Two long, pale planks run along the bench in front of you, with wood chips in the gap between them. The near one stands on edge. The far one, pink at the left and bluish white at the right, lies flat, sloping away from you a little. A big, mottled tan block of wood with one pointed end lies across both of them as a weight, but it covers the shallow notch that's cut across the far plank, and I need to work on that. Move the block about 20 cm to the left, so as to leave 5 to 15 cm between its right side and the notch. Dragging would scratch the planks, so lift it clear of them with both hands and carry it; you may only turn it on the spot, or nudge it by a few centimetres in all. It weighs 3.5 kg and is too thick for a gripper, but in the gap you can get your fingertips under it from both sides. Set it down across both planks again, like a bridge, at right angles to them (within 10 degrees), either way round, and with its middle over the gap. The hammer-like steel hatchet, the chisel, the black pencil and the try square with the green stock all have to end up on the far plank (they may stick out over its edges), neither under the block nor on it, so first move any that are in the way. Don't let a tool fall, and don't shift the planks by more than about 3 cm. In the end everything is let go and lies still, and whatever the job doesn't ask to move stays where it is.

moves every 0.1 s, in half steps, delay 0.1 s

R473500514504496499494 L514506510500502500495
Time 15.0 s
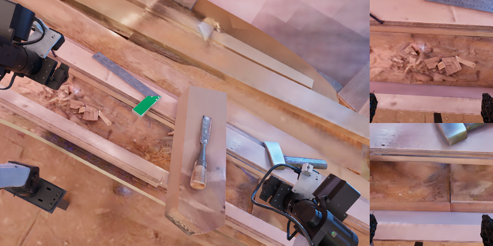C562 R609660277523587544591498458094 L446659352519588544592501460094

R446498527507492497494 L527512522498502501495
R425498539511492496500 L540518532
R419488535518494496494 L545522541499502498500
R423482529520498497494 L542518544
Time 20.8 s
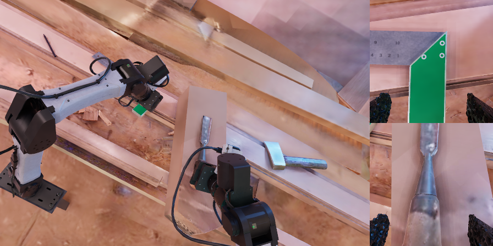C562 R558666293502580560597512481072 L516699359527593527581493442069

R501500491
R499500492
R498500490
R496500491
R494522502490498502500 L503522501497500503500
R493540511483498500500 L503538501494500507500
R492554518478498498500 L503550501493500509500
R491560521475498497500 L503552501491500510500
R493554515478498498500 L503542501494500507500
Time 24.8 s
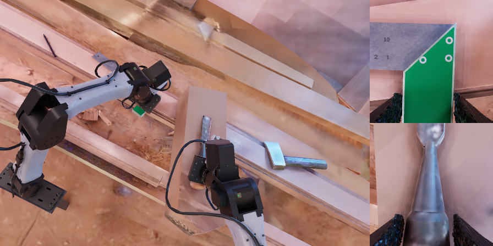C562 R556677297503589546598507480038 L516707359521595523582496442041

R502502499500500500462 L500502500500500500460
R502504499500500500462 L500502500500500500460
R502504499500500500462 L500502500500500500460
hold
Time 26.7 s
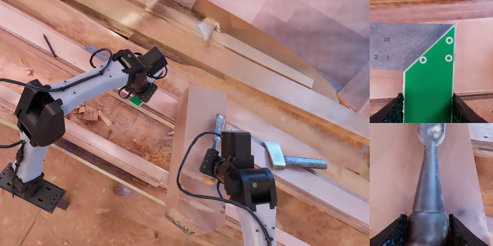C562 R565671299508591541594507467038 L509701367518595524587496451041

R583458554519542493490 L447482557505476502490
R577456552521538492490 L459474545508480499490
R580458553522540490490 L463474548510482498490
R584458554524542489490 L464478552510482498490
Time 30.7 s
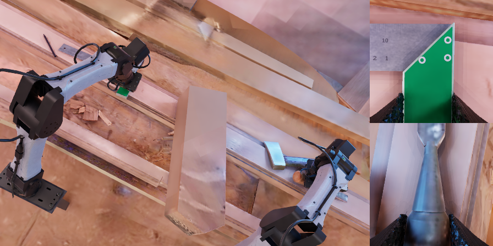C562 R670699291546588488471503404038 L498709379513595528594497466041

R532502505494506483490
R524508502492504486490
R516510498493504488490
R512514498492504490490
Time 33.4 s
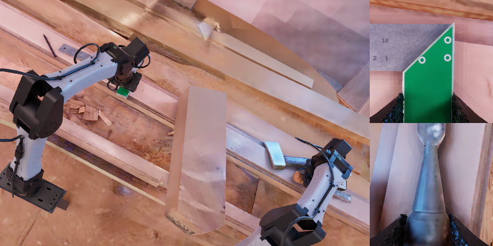C562 R672701292550585486470502405038 L498709379513595528594497466041

R498508501
R498506501
R498506501
R498506501
R498506501
R498506501
R498506501499500503514 L500500500500500500514
R498506501499500503507 L500500500500500500506
R498506501499500503519 L500500500500500500516
R501498497501502502510 L506496500499500498507
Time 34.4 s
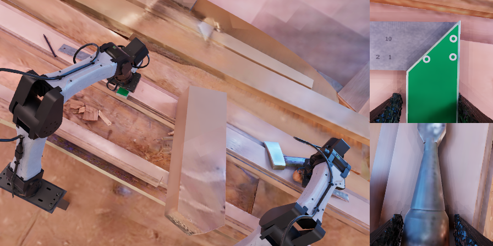C562 R672703293550586486471501404050 L496710379511595527594498467051

R504492494502502499507 L510494498501502497506
R505492492 L512494498
R505492492 L513494499
R505492492 L510496498
R505472490506502498500 L510478498504502494500
R503454490509502495500 L510460498508502493500
R499422487513502489500 L515428494513506484500
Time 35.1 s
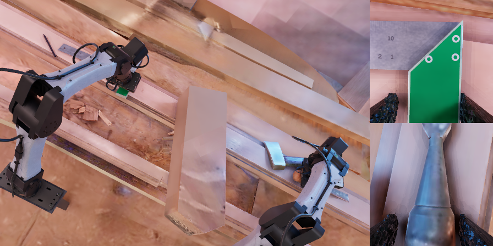C562 R672702293550585486471501404057 L496710379511595528594498467056

R494390485518502485500 L521400494519508478500
R478376476517488489500 L545412489519520471500
R462368467515474494500 L570440488517534466500
R449398466508462505500 L593482486513546465500
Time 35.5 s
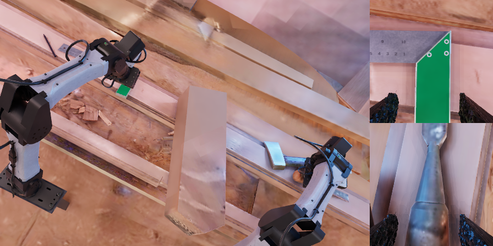C562 R670693292553584491474505404057 L496698378519592535593494464056

R441442469500454517500 L611502488510554464500
R442482471495450526500 L621498486513556461500
R440502471492446529500 L628488484518560457500
R436498471495444527500 L628488477518562457500
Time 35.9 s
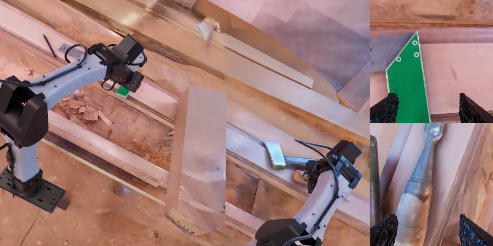C562 R663690288546589497494500400057 L504702375535589530584485447056

R433484474501442525500 L627484473520562456500
R431474477506442521500 L623474475523562453500
R428476480506442521500 L621474469523562453500
R426480479507442523500 L614470463525562454500
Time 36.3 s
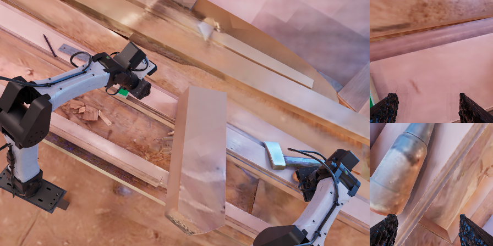C562 R654693285534594503519496402057 L515705372552582524567478429056

R424482480508440522500 L613466459527564453500
R423484478511440524500 L607464455527564453500
R419482477515440522500 L602460453529562453500
R418480482519440521500 L596458449529562453500
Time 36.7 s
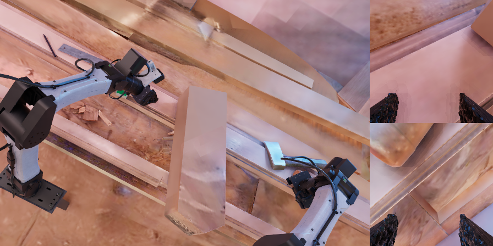C562 R645695281521597509543498410057 L523705367567572516546476414056

R416480482520440520500 L592460444529562453500
R415478485522440519500 L586456440531562452500
R413478486524440519500 L580456435533562451500
R411478486526440518500 L573456432533562451500
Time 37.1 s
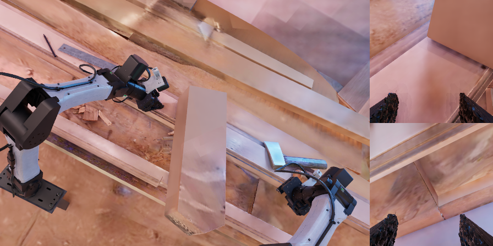C562 R634696278508598516565507424057 L530705360579561506523479405056

R409478485528442517500 L567454430533562451500
R408476488532442518500 L562452427535560451500
R406476489534442517500 L556452423534560449500
R407474490538442516500 L547456437527548458500
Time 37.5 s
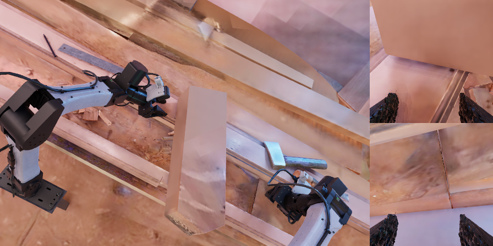C562 R624697275495597523581518444057 L534704352587549494500488401056

R405474491540444515500 L541456455521538466500
R405472491544446513500 L536458469515528473500
R404472494545446513500 L531466473513522478500
R404470494547448512500 L529470476510520481500
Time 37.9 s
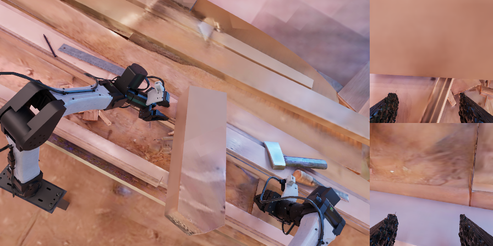C562 R612698272482593531591528468057 L536702350589544490492493401056

R404468496550448513500 L529472476508518482500
R405468497554450512500 L528474477508518482500
R405468497555452509500 L528474477508518482500
R426466502546466508500 L527474475507518485500
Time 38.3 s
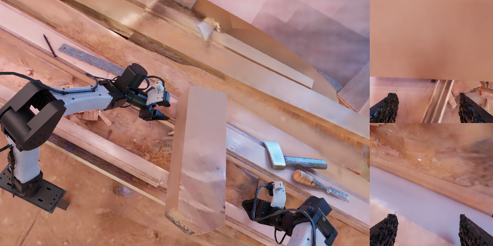C562 R601698270470587540594535495057 L536701350590543490491495401056

R433464504545470506500 L527476475507518485500
R439464504545474506500 L527476475507518485500
R436468501543474507500 L527476475507518485500
R446466503539482507500 L527476475507518485500
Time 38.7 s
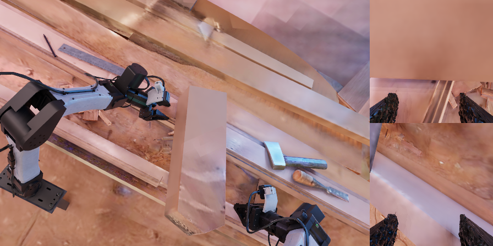C562 R595698269464581546593535512057 L536701350590543490491495401056

R451466506537484507500 L527476475507518485500
R455466504534488506500 L524478478505516485500
R455468504533488507500 L518484487504512488500
R455466504533488507500 L512492498502506493500
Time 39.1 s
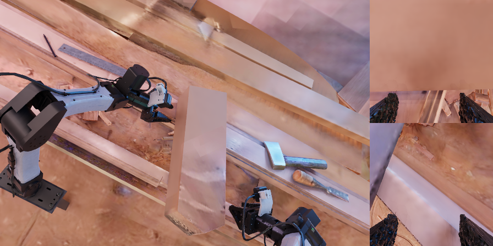C562 R591697269460577549592533522057 L538699347591539485484498401056

R456466504533488507500 L507498502
R456468502533490509500 L508500503
R460468502531492508500 L508500503
R465468505526496507500 L508502503
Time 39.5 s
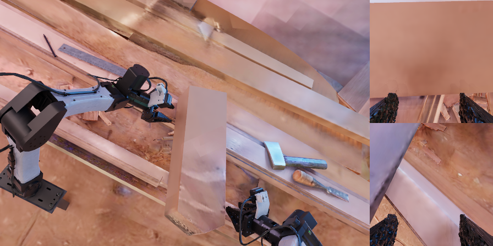C562 R588697269458574552590531529057 L539698347591538484484498401056

R472466506522498509500 L506502504
R474468505521500509500 L506502504
R474470505519500510500 L506502504
R476470505519500510500 L506502504
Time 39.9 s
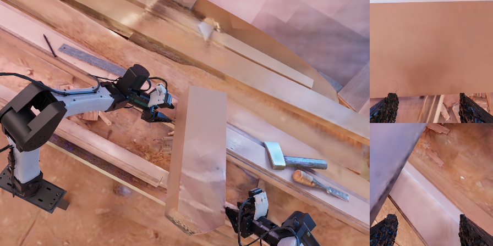C562 R588697269457573553590530531057 L539698346591538484484498401056

R476470505518500508500 L506502504
R476470505517502511500 L506502504
R476472505517502511500 L506498504
R476472505517502511500 L506494504
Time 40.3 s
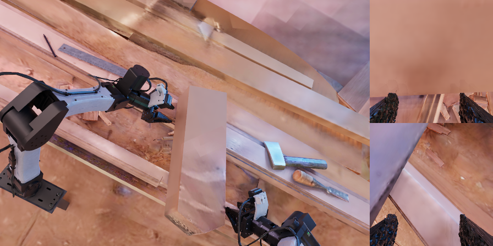C562 R588697269457573553590530531057 L539700346591538483483497401056

R476472505517502511500 L504490505
R476472505517502511500 L503490503
R476472505516502509500 L503492503
R478472504516502509500 L503492503
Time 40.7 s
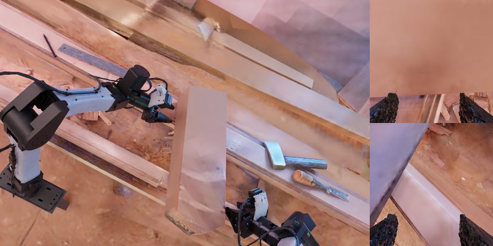C562 R587696269457572555590531531057 L539699347591538483483497401056

R483478506513500506500 L503492503
R488482507511500507500 L503492503
R489486506511500507500 L503492503
R489486506511500507500 L503494503
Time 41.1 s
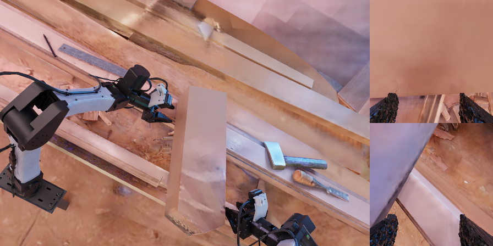C562 R586695269456571556590530532057 L539699347591537483483498401056

R489486506508500505500 L503496501
R491486505508500505500
R491486505508500505500
R491486505508500505500
R491486505508500505500
R491486505508502505500
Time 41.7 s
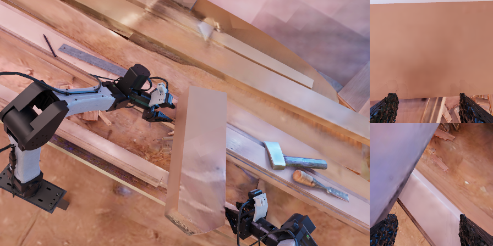C562 R585695269456570556589531532057 L539698347591537484483498401056

R493488505508502503500
R493490505508502503500
R493490505508502503500
R495490504506502504500
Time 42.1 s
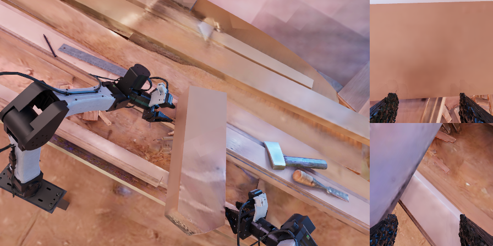C562 R585694269455569557589531533057 L540698347591537484483498401056

R495490504506502504500
R496490506505500502500
R485490506508500503482 L504498494502502499481
R473490508508500505482 L509498490501504497481
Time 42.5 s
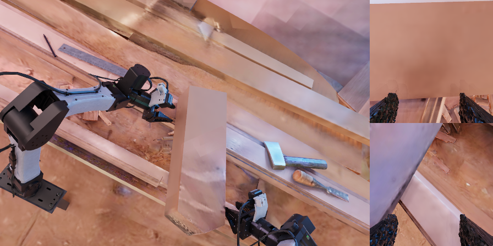C562 R585694269455569557589531532049 L540698347591537483483498401048

R463490510510500503470 L518498496501502497469
R456490514510500503479 L525498503502500499479
R456490519509502501470 L524498508502496499472
R458492520509504501480 L523500510501494502483
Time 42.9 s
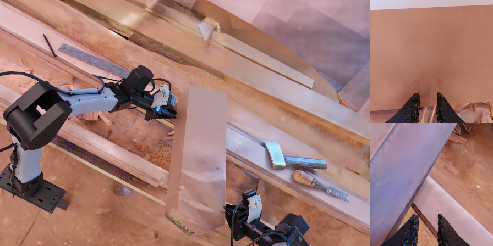C562 R578694268454568556588532535005 L543698346591536482480500402005

R463494520507506502495 L520500507501494502495
R467492519506506504500 L520500507501494502500
R470490518505504509500 L520496503502494499500
R468488512506502515500 L525492499503496497500
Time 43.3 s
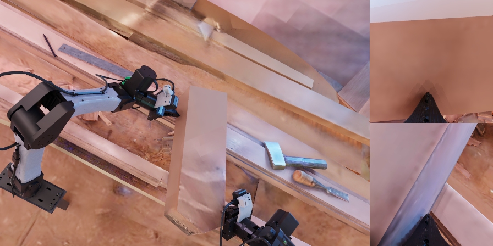C562 R572695269455569557589531534000 L545698346592536481480500402000

R462484506506500521500 L527486492505498496500
R454478502505496526500 L531482486506502493500
R446476499508494527500 L536480482506504493500
R440474495508490527500 L541480478505508492500
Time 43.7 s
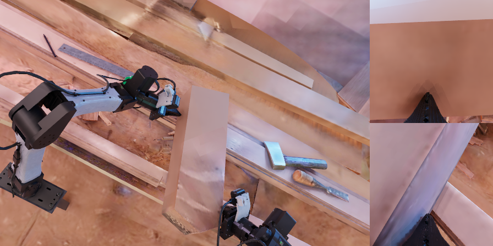C562 R570695269453568556588534533000 L546697347592535483481501402000

R438476494511490524500 L545484477502510495500
R437476492512488519500 L544490475500510496500
R437478492514486514500 L548492473499512498500
R440480495514486510500 L547496472497512499500
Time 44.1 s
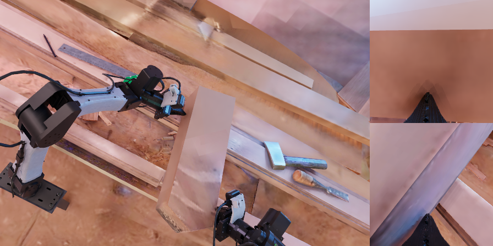C562 R565694267450566556586534537000 L551696347592534482480504402000

R441480497515484507500 L551498470496512500500
R443482502517484506500 L549502466494514502500
R447482507519484504500 L550504462493514505500
R449482513522486500500 L551508459491514505500
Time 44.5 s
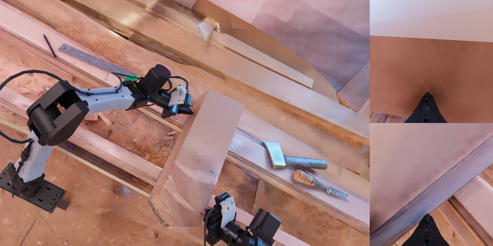C562 R557694265446565554583530546000 L558695348593532480477506403000

R453480518521486499500 L549512454491514505500
R457478523523488498500 L546514453492514507500
R473478525519492499500 L535518452490512508500
R479478529519496499500 L532520449488512509500
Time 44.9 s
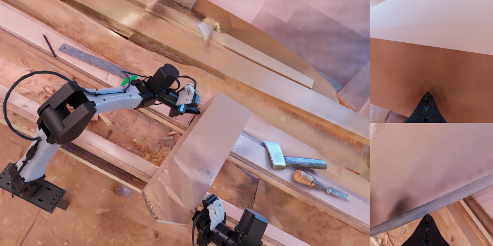C562 R550694264443564552579526555000 L564693348592531478475507404000

R484478532521498499500 L530522448489512511500
R482476532522496496500 L531524447489512511500
R489476532521498499500 L526524445489512511500
R489474534521498499500 L526526443490512508500
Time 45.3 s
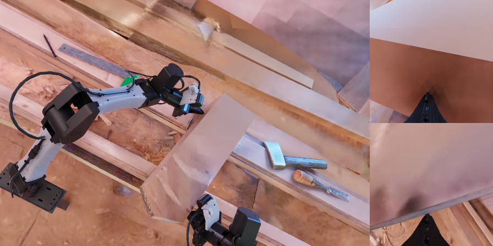C562 R547694264443565551578524557000 L567693348592531477474506404000

R488474537525498497500 L526526443489512511500
R486472537526496496500 L527526441489512511500
R488472537525496499500 L527526441489512511500
R491470538523498500500 L524528440489512511500
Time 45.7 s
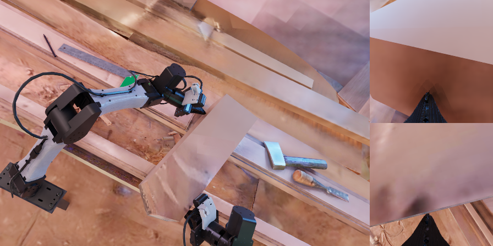C562 R545694265443565550578522559000 L568693348592531476473507404000

R493470537523500500500 L522528440489512511500
R494470536523500500500 L520528439489512511500
R498470535523500500500 L518528440489512511500
R498470535524500502500 L516530441489512511500
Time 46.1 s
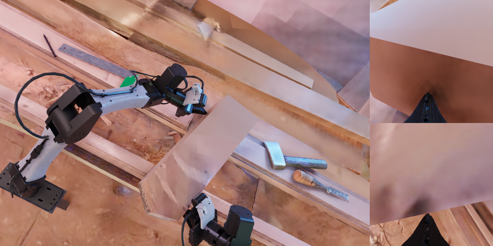C562 R545694265443565550577522559000 L569693348592531476473507404000

R498470533524500502500 L516530441489512511500
R498470535524500502500 L516530441489512511500
R498468533524500502500 L516528441489512511500
R498468533523500500500 L516530441489512511500
R498468533523500500500 L516530441489512511500
R498468533523500500500 L516528441489512511500
R498468533524500502500 L516530441489512511500
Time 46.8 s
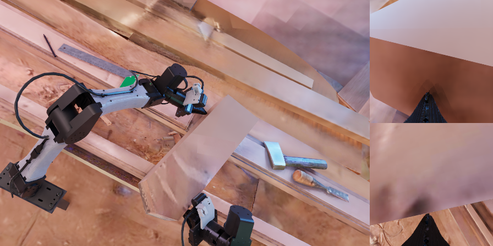C562 R545695265443565551578522559000 L569693348592531476473507404000

R498468533524500502500 L516530441489512511500
R499470532522500502500 L516528441489512511500
R498470533522498500500 L516528441489512511500
R498470533522498500500 L516528441489512511500
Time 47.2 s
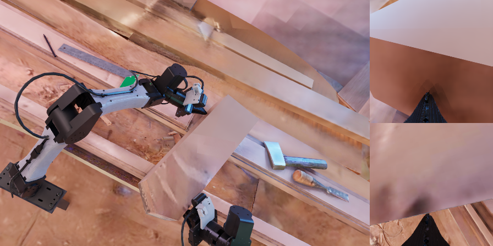C562 R545694265443565551578521559000 L569693348592531476473507404000

R498470533522498500500 L516530441489512511500
R498470533522498500500 L516528441489512511500
R498470533522498500500 L516528441489512511500
R499470532522498500500 L516530441489512511500
R499470532522500500500 L516530441489512511500
R501472530520500501500 L515528439489512511500
R500472528520500501500 L515528439489512511500
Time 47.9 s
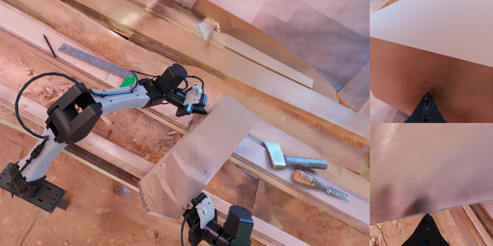C562 R545694266443564552578520560000 L569693348592531476473507404000

R502474527520500501500 L513528439489512511500
R502474527518500502500 L513528439488512509500
R516474513514500503500 L493518458490510508500
R530472501510500505500 L472508476493508505500
R530472495508498503500 L467506480493508505500
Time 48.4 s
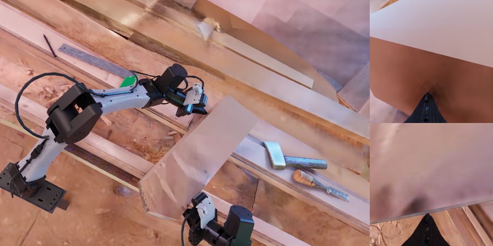C562 R547693267444562555579520558000 L569693348592531476473507404000

R528482477501492502500 L449502500494502507500
R521492460496488501500 L436490522496496506500
R534498466494490502514 L436482535493488509514
R538498475499488503507 L440476544492480512508
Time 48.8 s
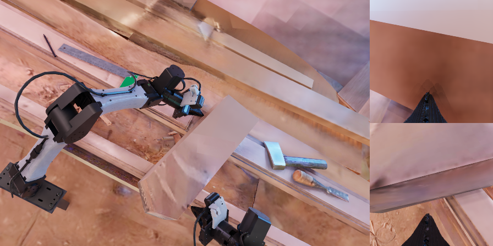C562 R555692266447562557581519556003 L565696349591533475472503404003

R537492501507484502511 L448476539490478514505
R538488522515484501505 L456482530489476517500
R539482541523484498506 L459490528488476519500
R530480534520488497500 L463492527489478517500
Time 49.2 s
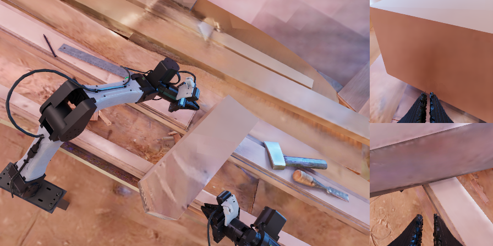C562 R563693270444561556579518559013 L562694353591535480478500402006

R539478545524492495511 L458488535487472518506
R546476555525494497511 L452480544486466520506
R552476559525496497506 L451474546486464520500
R557478566525496499511 L446470548486460520506
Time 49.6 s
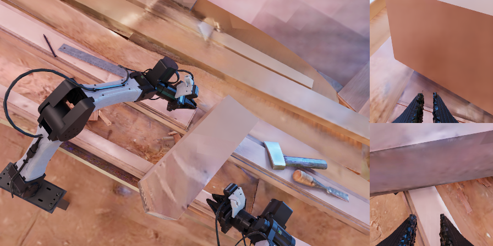C562 R570692278443558558577512563024 L559696357590541486488494401012

R560480567525498499510 L444468549484460521506
R556476564527498498505 L446466548486460520500
R559476565527498498511 L441468548484460521506
R560478567525498499511 L439466549486458520506
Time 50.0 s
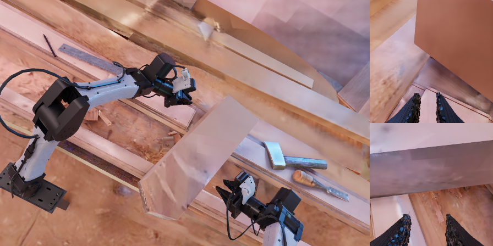C562 R579692288443553563576506564038 L555696362587548495502486401020

R559478565525498499506 L438464545486460520500
R557488566524498502512 L433466544486458520506
R558498568524500506512 L428466542486456520506
R552504564522502509506 L429470538488458519500
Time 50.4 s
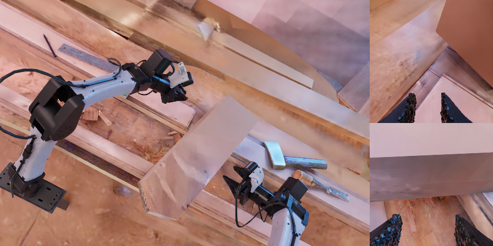C562 R587692299442547567575500566055 L549697367583556504518480404028

R534526551518502514500 L421472539487456522506
R519544540515502522500 L414474539486452525506
R508542527510502522500 L421474534489458521500
R494558517508500527500 L413472535489454521506
